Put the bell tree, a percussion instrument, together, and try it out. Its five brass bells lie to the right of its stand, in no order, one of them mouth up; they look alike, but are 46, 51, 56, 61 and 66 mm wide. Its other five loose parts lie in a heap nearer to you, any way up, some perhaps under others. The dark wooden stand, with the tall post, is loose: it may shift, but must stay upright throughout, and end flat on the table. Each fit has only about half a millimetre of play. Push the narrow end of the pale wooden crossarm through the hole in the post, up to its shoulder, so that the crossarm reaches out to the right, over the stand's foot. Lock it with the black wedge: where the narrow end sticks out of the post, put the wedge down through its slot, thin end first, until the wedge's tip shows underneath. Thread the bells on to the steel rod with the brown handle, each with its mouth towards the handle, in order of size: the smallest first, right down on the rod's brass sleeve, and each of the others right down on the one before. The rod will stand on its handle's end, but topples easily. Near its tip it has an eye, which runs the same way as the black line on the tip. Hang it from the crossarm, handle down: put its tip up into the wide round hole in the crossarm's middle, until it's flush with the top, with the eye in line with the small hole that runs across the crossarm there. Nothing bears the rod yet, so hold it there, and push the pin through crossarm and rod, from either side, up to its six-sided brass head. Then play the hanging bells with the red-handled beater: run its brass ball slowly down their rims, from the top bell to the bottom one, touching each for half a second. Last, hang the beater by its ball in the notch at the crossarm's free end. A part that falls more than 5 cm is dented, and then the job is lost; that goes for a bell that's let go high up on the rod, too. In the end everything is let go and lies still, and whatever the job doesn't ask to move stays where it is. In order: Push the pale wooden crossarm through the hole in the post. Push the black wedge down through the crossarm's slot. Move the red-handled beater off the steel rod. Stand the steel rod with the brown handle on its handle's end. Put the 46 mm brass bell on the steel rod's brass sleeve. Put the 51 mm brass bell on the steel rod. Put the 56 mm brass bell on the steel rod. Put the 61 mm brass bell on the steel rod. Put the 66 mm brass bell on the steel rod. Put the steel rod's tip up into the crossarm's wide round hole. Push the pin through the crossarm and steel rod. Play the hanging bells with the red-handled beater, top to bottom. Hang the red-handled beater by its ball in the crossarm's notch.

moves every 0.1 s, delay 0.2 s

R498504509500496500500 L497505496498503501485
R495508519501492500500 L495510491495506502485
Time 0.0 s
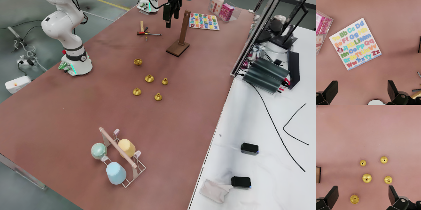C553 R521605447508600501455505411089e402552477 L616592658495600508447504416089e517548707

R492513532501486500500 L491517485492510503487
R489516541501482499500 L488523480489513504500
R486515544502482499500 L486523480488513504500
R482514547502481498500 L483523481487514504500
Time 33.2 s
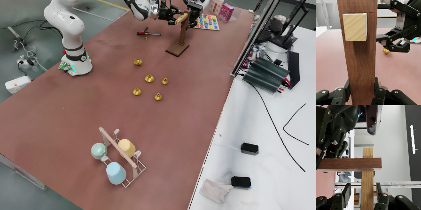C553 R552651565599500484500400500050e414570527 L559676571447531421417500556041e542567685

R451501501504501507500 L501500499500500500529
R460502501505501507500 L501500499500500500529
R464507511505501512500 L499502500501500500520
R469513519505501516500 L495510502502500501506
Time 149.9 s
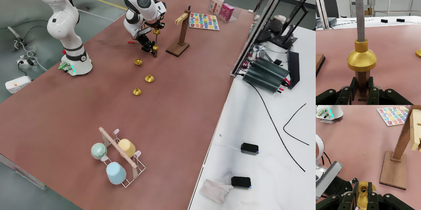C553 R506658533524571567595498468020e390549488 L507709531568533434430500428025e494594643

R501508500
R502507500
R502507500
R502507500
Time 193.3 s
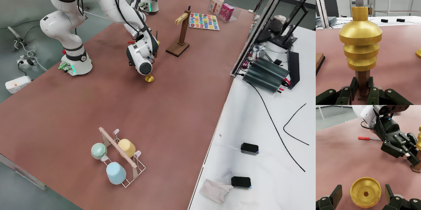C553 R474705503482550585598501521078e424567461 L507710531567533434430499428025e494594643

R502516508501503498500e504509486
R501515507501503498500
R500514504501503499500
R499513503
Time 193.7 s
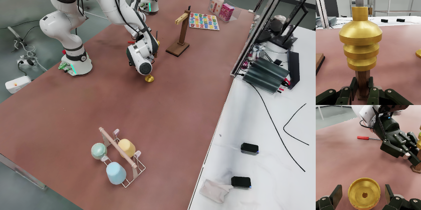C553 R475706505483550585598500520078e425568460 L507710531567533434430499428025e494594643

R499512503
R499512503
R499512503
R499510503500502499460
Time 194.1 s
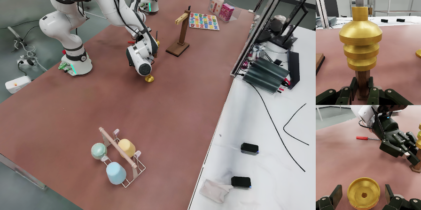C553 R475707504483550585598500519078e425569459 L507710531567533434430499428025e494594643

R500507503501502499460
R501503502501501499460
R502500501501501499460
R502500501500501499460
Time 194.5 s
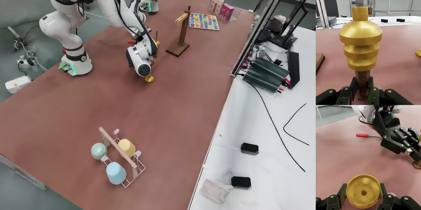C553 R474709505484550585598500518061e426570458 L507710531567533434430499428025e494594643

R502500501500501499460
hold
hold
hold
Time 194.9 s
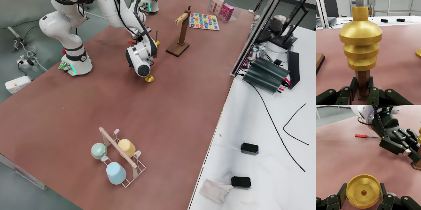C553 R474709505485550586598499518061e426570458 L507710531567533434430499428025e494594643

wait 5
R500495500 L500492500
R500491500 L500485500
R500473500 L500472500
R499454500 L500459500
R499435500500501501490e458464520 L500445501
R497420501501502504490e449458526 L501432501
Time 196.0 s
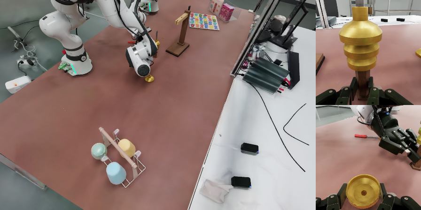C553 R475708505486550585598498517061e423568459 L507710531567535434430499429025e494593644

R496427501502506511490 L504421502498500497490
R493447500501506511490 L506430503498499496490
R493461502502509515490 L508429505498499496490
R496469505504511519490 L509429506498499495490
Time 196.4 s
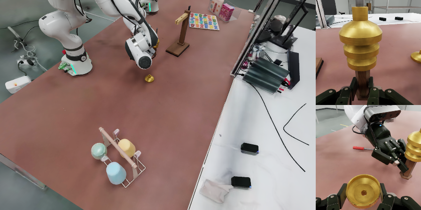C553 R477691505487549586599502514061e416561463 L505700530565538434429498429025e495587647

R498469506506514523490 L508427506497499495490
R501467505507515524490 L508422506497499495490
R503465504508516524490 L508420506497499495490e507457533
R504464503508516525490 L508418507497499495490e506458534
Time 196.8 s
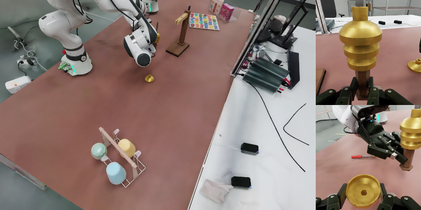C553 R478686507490544589598519502061e413559464 L505690529565538434429498429025e496580651

R505462502508515525490 L508419508498498495490
R504462502508514525490 L509426509498498495490
R505461502508514525490 L508433508498498495490
R505461502508513525490 L508447508497499495490
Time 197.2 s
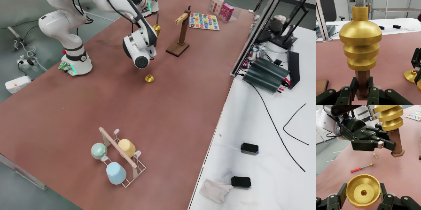C553 R480680509496536593590541488061e413559464 L505676529565538434429498429025e497573656

R504461502508513526490 L508458508497499495490
R503461502509512526490 L508465509497498495490
R503461502509511526490 L508468508498498495490
R502461502510510526490 L508467506497498495490
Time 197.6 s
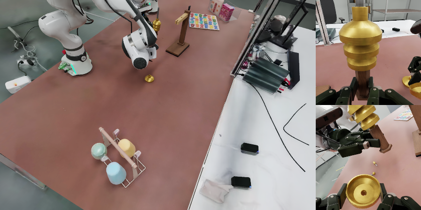C553 R483673510502529596575562480061e412559464 L505671530565538434429498430025e497569659

R502461502511510526490 L508467505497498495490
R502461502511509526490 L506471504497499496490
R502461502512508527490 L503481504
R501461502512508527490 L501491502
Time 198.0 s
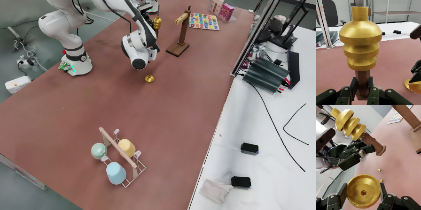C553 R486667512507521598556580479061e411558464 L507665530567535434430500429025e497567661

R501461502513507527490 L500500501
R501461502513506526490 L500505499
R500461502513506526490 L500506497
R500462502513505526490 L500505496
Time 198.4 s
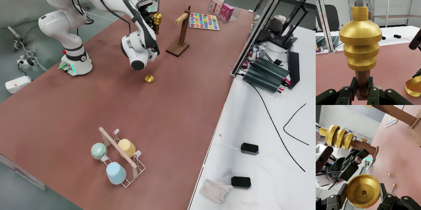C553 R488660513512512599532594485061e411558464 L507661532567533434430500429025e497565664

R500462502514504527490 L500504496
R500461502514503527490 L500503495
R500461502514502527490 L500503495
R500461502515502526490 L500502495
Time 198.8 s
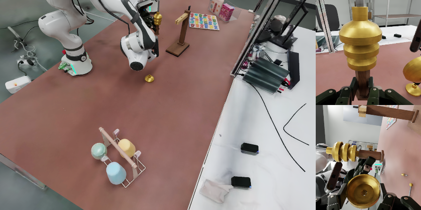C553 R491654514516504599507600495061e411558463 L507662532567533434430500429025e497565663

R500461502515501526490 L500500495
R499461502516500526490 L500500496
R499461502516499526490 L499499497
R499461502516498526490 L499499498
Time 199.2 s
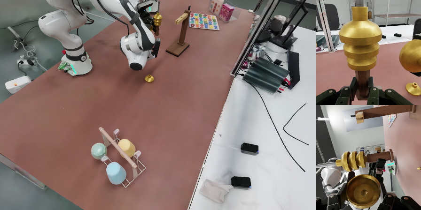C553 R494648516520495598482598509061e411558463 L507663532567533434430500429025e497566663

R500462503517498525490
R500462503517497525490
R500462504517496525490
R500462504518495525490
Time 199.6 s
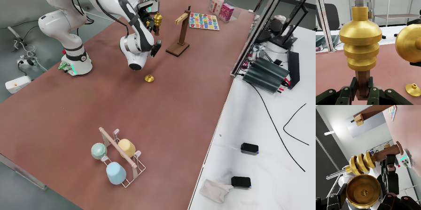C553 R496641516523486596459588523061e411558464 L507662531567533434430500429025e497566663

R500462504518494525490
R499463504518493524490
R499463503518492524490
R500463503518491523490
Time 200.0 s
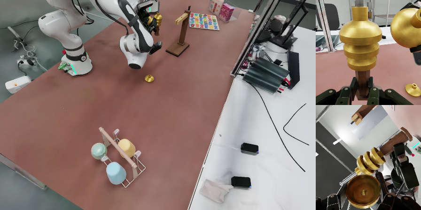C553 R498635518526477594439572534061e411558464 L507662531567533434430500429025e497566663

R500463503519491523490
R500463503519490523490
R500463503520489523490
R500464502520489523490
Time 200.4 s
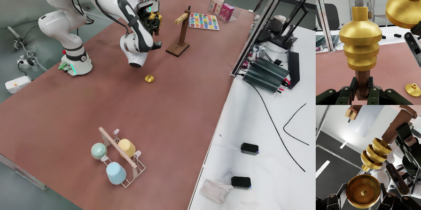C553 R500629519527469591423550540061e411558464 L507662531567533434430500429025e497566663

R500465502519489521490
R498471501515491516490
R497473500514492513490
R496474499513492512490
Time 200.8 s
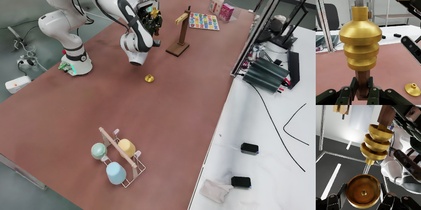C553 R503623520529461587413526541061e411558465 L507662531567533434430500429025e497566663

R496473499513492511490
R496473499513492511490
R496473499512492510490
R496473500512492510490
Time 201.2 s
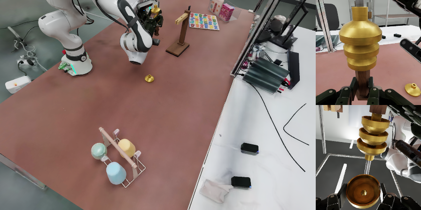C553 R504620521531456585409513540061e411558465 L507662531567533434430500429025e497566663

R495476499510493508490
R494478499508494505490
R493480498506495502490
R492481497505496501490
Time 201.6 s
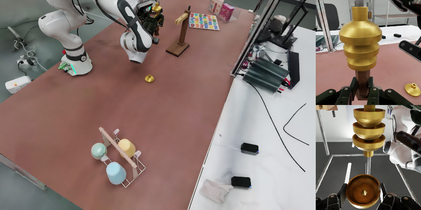C553 R505619521532453582407503538061e411558465 L507662531567533434430500429025e497566663

R492481497505496501490
R492481497505496501490
R493484498503496501490
R495489499
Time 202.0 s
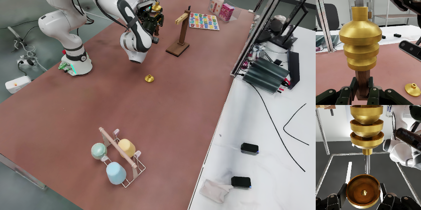C553 R504617521531451581407501536061e411558466 L507662531567533434430500429025e497566663

R496493500
R497497501
R498499501
hold
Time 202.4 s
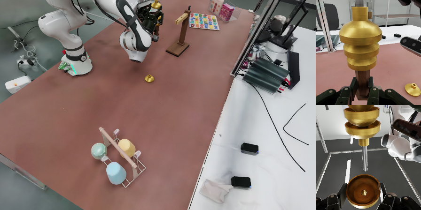C553 R503613521529450581406500534061e410557466 L507662531567533434430500429025e497566663

hold
R501502500
R501502500
R501502500
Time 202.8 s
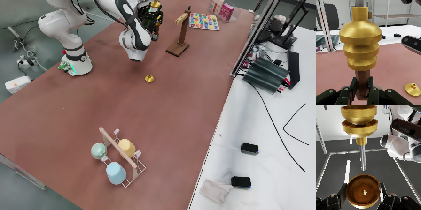C553 R502613521529450582406500534061e409557467 L507663531567533434430500429025e497566663

R502502500
R502502500
R502502500
R502502500
R502496501501500499490
R502490503502500499490
R504486507
R505482511
R506484518
R507487523
R509492527
